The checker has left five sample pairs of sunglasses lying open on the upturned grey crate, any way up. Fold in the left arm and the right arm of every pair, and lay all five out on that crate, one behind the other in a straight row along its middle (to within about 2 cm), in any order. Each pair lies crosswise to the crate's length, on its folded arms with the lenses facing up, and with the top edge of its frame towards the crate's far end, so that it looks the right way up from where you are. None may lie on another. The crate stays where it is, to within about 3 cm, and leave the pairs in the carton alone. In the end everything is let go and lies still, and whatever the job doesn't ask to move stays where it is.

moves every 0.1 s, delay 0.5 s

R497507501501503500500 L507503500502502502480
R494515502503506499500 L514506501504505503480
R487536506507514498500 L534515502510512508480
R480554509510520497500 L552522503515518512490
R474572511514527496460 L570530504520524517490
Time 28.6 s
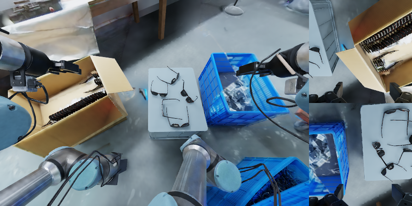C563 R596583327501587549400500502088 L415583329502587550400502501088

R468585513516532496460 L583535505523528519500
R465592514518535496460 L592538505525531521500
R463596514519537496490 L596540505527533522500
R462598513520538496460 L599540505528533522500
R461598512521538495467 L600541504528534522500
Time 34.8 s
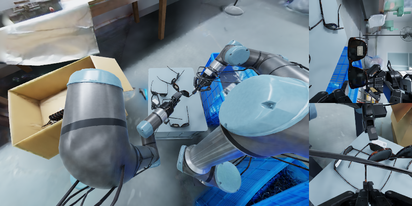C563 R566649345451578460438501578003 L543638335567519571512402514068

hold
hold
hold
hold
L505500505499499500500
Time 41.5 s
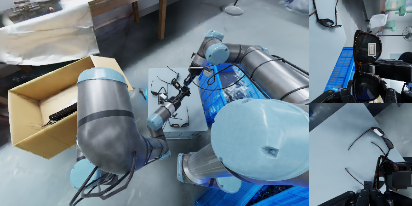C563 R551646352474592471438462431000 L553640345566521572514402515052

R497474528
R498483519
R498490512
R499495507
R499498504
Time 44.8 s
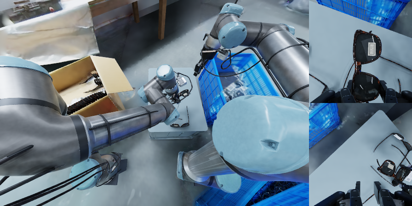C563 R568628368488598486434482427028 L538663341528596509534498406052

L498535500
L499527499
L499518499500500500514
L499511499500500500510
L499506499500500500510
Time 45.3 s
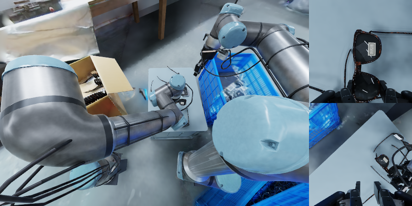C563 R568629368488598486434482427028 L535678341507599513507512401052

L499504499500500500510
R496505505500494500500 L499494499500500500510
R493510509500488500500 L499485499
R484524521501472499500 L498464501499499500500
R477536532501458499500 L498443502499497499500
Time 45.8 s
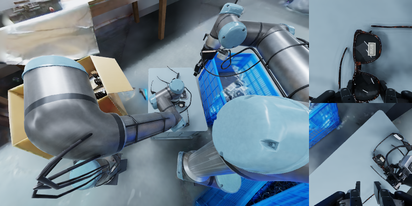C563 R568629368488598486434481427028 L535685341506599513506512401052

R469547542501444499500 L489429514493484494500
R463555549501435498500 L479422525488470489500
R460560553501429498500 L468422538481455483500
R458563555501426498500 L460423547476443479500
R458564556501426498500 L455425553473436476500
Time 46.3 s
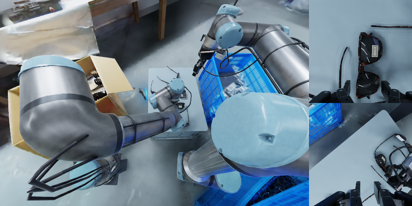C563 R566631370489598485442481421028 L535683340506599513506512401062

R457565556501426498500 L452426557472432474500
R463563548501436498500 L451427559471430474500
R469561541501445499500 L450427560471430473500
R479551528500462499500 L453432556472434475500
R487541518500476499500 L456437553474439476500
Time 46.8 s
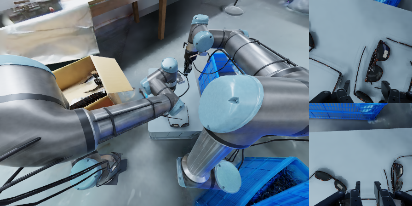C563 R555647384501599483503483401028 L528661348516599503539496408062

R493528510500486499500 L465449542480452481500
R497517505500493499500 L473460533484463485500
R499509502500497500500 L482473521490476491500
R500505500 L489483513494486494500
R500503499 L494490507497493497500
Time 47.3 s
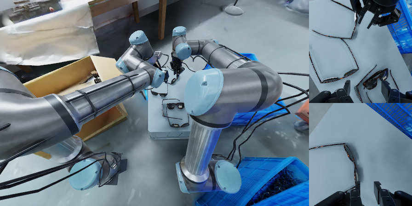C563 R544665398512599488560484422028 L514641365544590496582458462062

R500502499 L497494504499496498500
L499496502
L499497501
L500498500
L500499500
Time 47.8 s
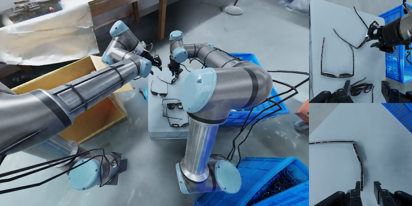C563 R543670400513599490567483427028 L506630375557582501582443500062

hold
hold
hold
R499508502
R496516503
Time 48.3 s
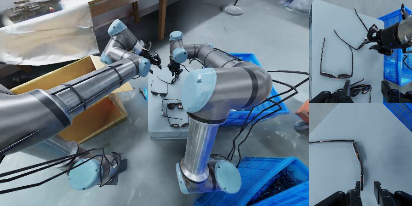C563 R543671400513599489567483427028 L506628375558582502582442503062

R498529502
R499539500
R500539498
R501537498
R501527498500500500491
R501518498500500500491
R501510499500500500472
R501506499500500500472
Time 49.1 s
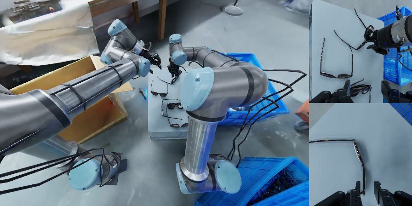C563 R543677400513599489567483427028 L506628375558582502582442503062

R500503500500500500478
R500502500500500500481
R500493500500500500492
R500484500500500500495
R500461499498506500495 L509502500500500499506
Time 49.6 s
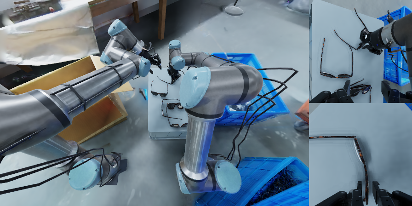C563 R543684400513599489567483427021 L506628375558582502582442503062

R500439499497511501495 L518504500500500497506
R499434498492530503495 L543510501500500493506
R499437496487546505495 L565515501500501489506
R498446494482560506495 L577519501500501487500
R498454493479569507495 L583521501500501486500
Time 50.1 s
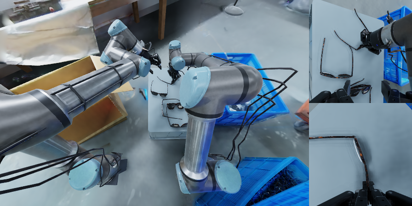C563 R543684399513599489566483427005 L506629375558582502582442503062

R497461492477573507495 L570517500500500488500
R497463493476575507495 L557513500500500491500
R497464494476576508495 L538508500500500494500
R497465495475577508495 L523504500500500496500
R497465495475577508495 L512502500
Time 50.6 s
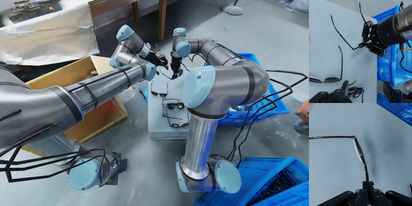C563 R543668398503597477540477411005 L519632376564577502577436502068

R498463496476577508495 L506500500
R498463496476577508495 L503500500
R498464496476577508495
R499466497477572508495
R499469497479567508495
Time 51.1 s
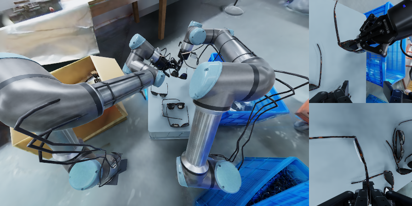C563 R542658396471588463470455416005 L535636376570571502571430502068

R499474497483553507495
R499479498487541505495
R499485498492526503495
R500490499495516502495
R500494499498508501495
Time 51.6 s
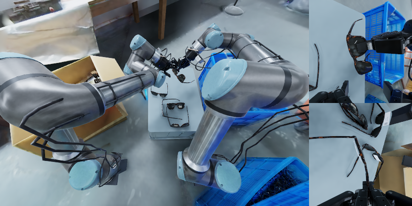C563 R541648395440577480427437473005 L536636376571570502570429502068

R500496499499504501495
R500496500
R500497500
R500497500
R500498500
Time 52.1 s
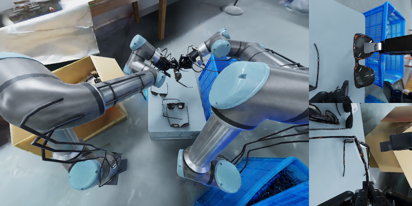C563 R541643394431573496428432512005 L536636376571570502570429502068

hold
hold
hold
hold
L506504501500500501500
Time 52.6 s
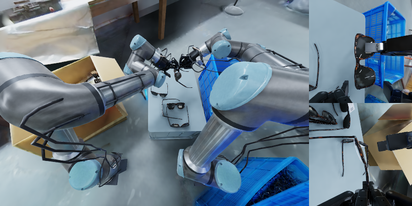C563 R541642394431572498428432514005 L536636376571570502570429502068

L511509502501499501500
L520518502
L527526503501498502500
L527527502
L525525502
L518518501
L512512501
L507508500500500500460
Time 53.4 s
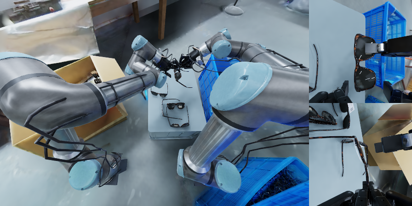C563 R541642394431572498428432514005 L538638377570571503571430502068

L504505500500500500460
L503504500499500500460
L502503500
R500500500500500500517 L501502500499500500460
R500499499500500500517 L501501499500500500460
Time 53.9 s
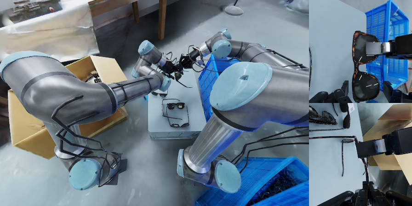C563 R541642394431572498428432514005 L544644377569572504572430503068

R506492499500500500517 L500501499500500500460
R513485500500500500517 L500500499500500500460
R526478507501499502510
R537473515503498504500
R535494532507494510500
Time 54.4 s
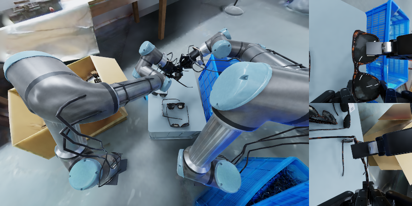C563 R541642394431572498428432514005 L545645377570572504572430503052

R529518548509491516500
R516538553511490518478
R506552554511490519478
R494552529508493514478
R487548505505495510490
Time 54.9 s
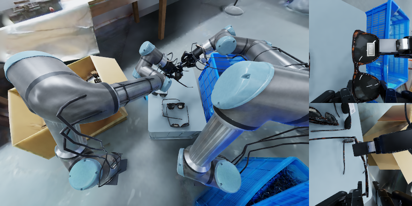C563 R546638396430571497429431513022 L545645377570572504572430503052

R487534474503497505489
R489521451502499503500
R487506439
R485493436
R484487446
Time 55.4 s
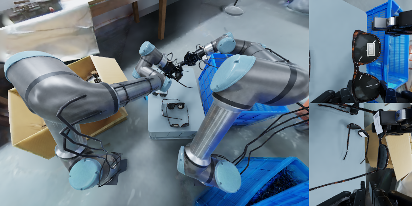C563 R551648409419559497441419500006 L545645377569572504572430503052

R483485457
R487488472
R491491483
R503493490
R514494493
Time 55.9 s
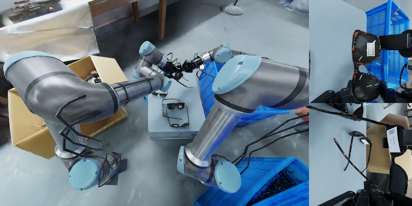C563 R547654397417556496444417497000 L545645377570572504572430503052

R527494479
R537494465
R535495443
R529495426
R516503424
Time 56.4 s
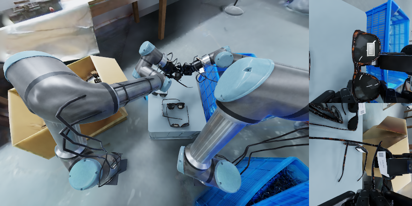C563 R544651388417556497444417497000 L545645377570572504572430503052

R504510426
R493518458
R486524488
R486520522
R488514547
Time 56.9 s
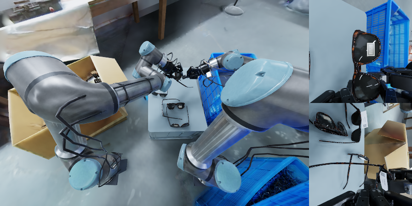C563 R552649376417556497444417497000 L545645377570572504572430503052

R487505559
R486496565
R485492555
R484490545
R488493530
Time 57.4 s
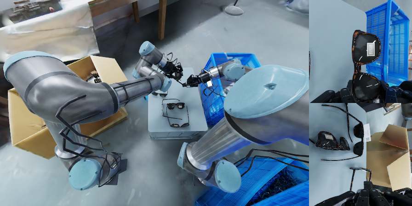C563 R551653365417556497444417497000 L545645377570572504572430503052

R492495519
R502497514
R510497512
R524493518
R537489525
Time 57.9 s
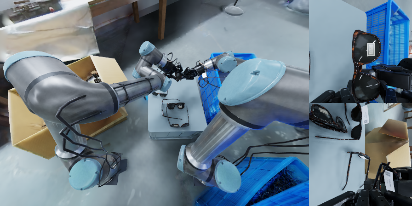C563 R546653381417556497444417497000 L545645377570572504572430503052

R544487529
R546485531
R539486527
R532489522
R522493515
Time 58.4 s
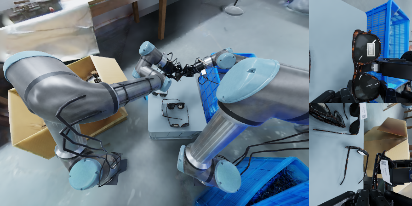C563 R547651385417556497444417497000 L545645377570572504572430503052

R514496510
R508499506
R505500504
R504501503
R503501502
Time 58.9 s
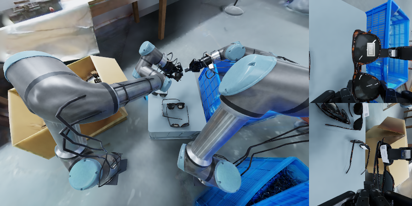C563 R558647393417556497444417497000 L545645377570572504572430503052

R503501502
R502501501
hold
hold
hold
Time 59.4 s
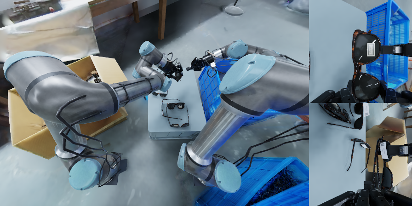C563 R560646395417556497444417497000 L545645377570572504572430503052

hold
L498503505503505503490
L497506510505510505490
L492513524512524512490
L488519536518536519490
L484524547523548524490
L481527555527555528490
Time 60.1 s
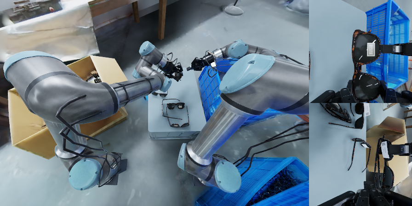C563 R561646395417556497444417497000 L545645377570572504572430503052

L479529559528560531490
L478530561529562532490
L478530562530563533490
L478530562530564533490
L479534562530563533490
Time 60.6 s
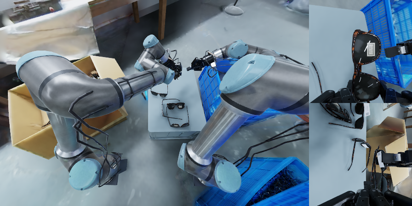C563 R561646395417556497444417497000 L543649385559581497578443474052

L479538562529562532490
L484547550523550526490
L488555539517538520490
L493557525511524513490
L496558514506514508490
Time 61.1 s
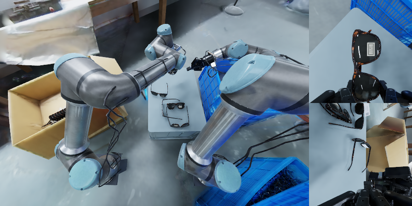C563 R561646395417556497444417497000 L537659403526597498554484417052

L498551507503507504490
L499543503502504502490
L499533501
L500525500
L500516500500500500514
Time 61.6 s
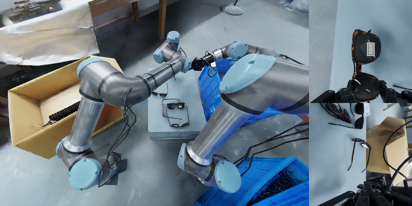C563 R561646395417556497444417497000 L532673417503599514509513401052

L500510500500500500510
L500505500500500500510
L500503499500500500510
L500493499500500500510
L500484499
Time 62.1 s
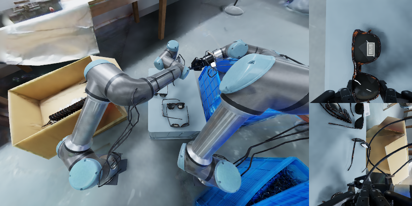C563 R561646395417556497444417497000 L532685419502599516504516401052

L499462498500497500500
L499440497500495500500
L497439485500475498500
L494446474500457496500
L491461462500440495466
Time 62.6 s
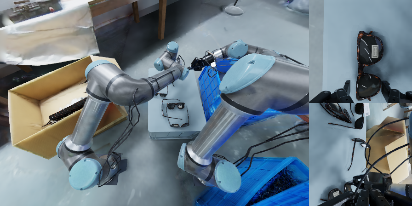C563 R561646395417556497444417497000 L532686419502599516504516401062

L488475455500429494466
L487483451499423494466
L487488449499420493490
L487491448499419493476
L487492447499418493489
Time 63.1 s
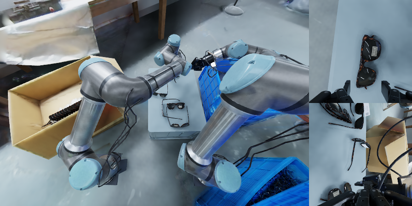C563 R561646395417556497444417497000 L531673416500599515521515403062

L487492447499417494500
L487493446499417494500
L487493446499416494500
L487493446499416494500
L487493445500415493500
